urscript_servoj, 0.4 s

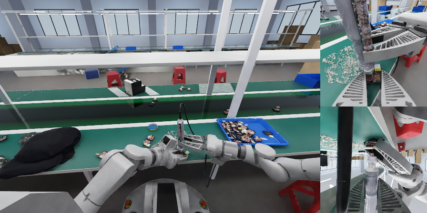R joints -35 -63 -105 -78 -104 -51 -46, 227 -80 108, 33 94 -4, -94 33 3, 34. L joints 90 21 28 -126 -5 54 -20, 215 -86 19, 52 -63 -57, -77 -64 0, 40. Base. Camera -240 23 583, 86 1 -51, 0 -100 -1
servoj([-0.6108, -1.0947, -1.8336, -1.3540, -1.8104, -0.8845, -0.8040]) # right
rq_move(184) # right
servoj([1.5635, 0.3703, 0.4969, -2.2037, -0.0880, 0.9440, -0.3499]) # left
rq_move(170) # left
set_base([0.000, 0.000, 0.0000])

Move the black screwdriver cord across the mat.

servoj([-0.5757, -1.1548, -1.8412, -1.4400, -1.8407, -0.8321, -0.7691]) # right
rq_move(216) # right
rq_move(191) # left
set_base([0.000, 0.000, -0.0004])
